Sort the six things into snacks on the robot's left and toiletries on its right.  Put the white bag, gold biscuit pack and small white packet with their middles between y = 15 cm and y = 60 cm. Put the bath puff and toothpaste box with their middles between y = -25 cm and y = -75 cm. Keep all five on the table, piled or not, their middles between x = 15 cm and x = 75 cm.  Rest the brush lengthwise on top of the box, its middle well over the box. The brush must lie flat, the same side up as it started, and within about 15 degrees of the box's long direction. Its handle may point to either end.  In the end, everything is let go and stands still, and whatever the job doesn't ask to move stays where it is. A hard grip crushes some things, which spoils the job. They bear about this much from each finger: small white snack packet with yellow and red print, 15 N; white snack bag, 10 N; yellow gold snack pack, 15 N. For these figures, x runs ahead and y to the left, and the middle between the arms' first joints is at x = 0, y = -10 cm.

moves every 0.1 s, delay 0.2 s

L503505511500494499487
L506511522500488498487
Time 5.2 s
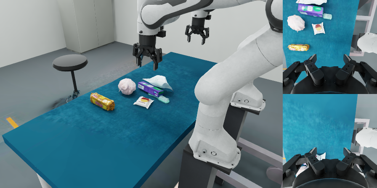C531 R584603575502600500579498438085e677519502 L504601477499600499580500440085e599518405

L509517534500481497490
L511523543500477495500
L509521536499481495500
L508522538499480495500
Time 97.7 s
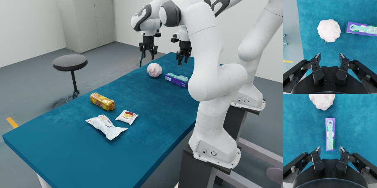C531 R567638577499600500571500570060e650510523 L510634591500600499579500439060e543537482

L499502502
L499502503
L499501502
L499501502
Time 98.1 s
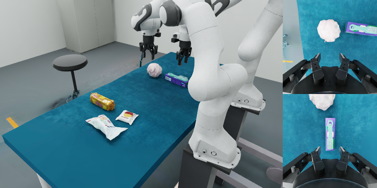C531 R567638577499600500571500570060e650510523 L510634591500600500579500439060e543537481

L499501502
L499501501
hold
hold
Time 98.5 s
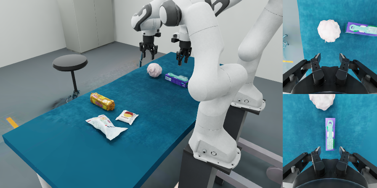C531 R567638577499600500571500570060e650510523 L510634591500600500579500439060e543537481

hold
hold
hold
hold
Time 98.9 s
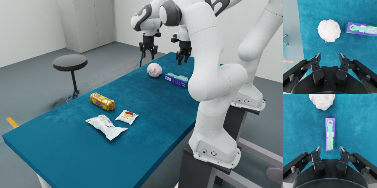C531 R567638577499600500571500570060e650510523 L510634591500600500579500439060e543537481

hold
hold
hold
hold
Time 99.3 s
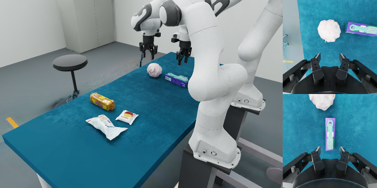C531 R567638577499600500571500570060e650510523 L510634591500600500579500439060e543537481

hold
hold
hold
hold
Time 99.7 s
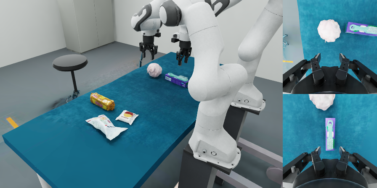C531 R567638577499600500571500570060e650510523 L510634591500600500579500439060e543537481

done
